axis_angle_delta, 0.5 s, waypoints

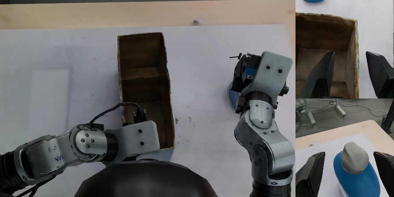R 374 -207 185, 88 -26 -39, -30 -95 -4, 61. L 206 5 150, 11 -69 -71, -99 -15 0, 39. Camera 80 10 784, 34 1 -94, 2 -100 0

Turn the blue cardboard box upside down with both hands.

right position: -3.9 1.9 1.7; rotation: -0.49 0.75 0.44 1.6; gripper: 7.5
left position: -0.2 3.0 3.6; gripper: 5.5
